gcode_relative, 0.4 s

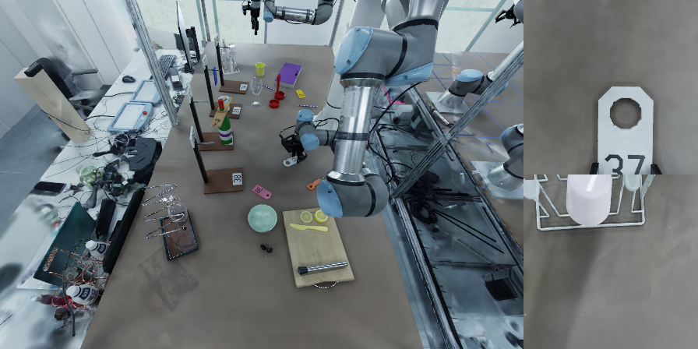R 518 -849 234, 5 -5 -100, 29 -96 6, 88. L 217 258 12, 0 0 -100, 50 -86 0, 47. Camera 403 1107 996, 1 -59 -80, -100 -4 2

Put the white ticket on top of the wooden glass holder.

T2 G91 G1 X0.5 Y0.4 Z45.1 A0.0 B0.0 C0.0 S7.7
